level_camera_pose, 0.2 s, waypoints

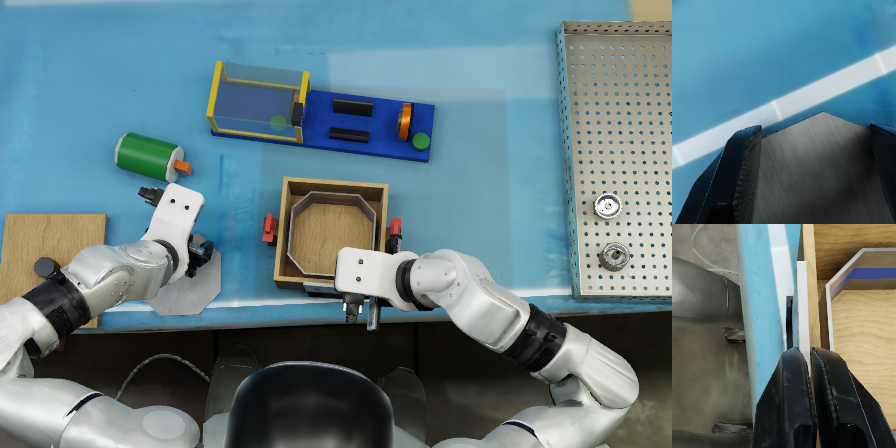R 8 870 132, -69 72 6, 9 0 100, 4. L -195 943 210, 17 90 41, 92 0 -38, 48. Camera 955, 0 97 24, 100 0 0
R502718283431572506509500600004 L451736302517590541592500462048

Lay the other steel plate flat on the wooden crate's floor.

R502718283431572506509500600000 L450736297516590540592501461047
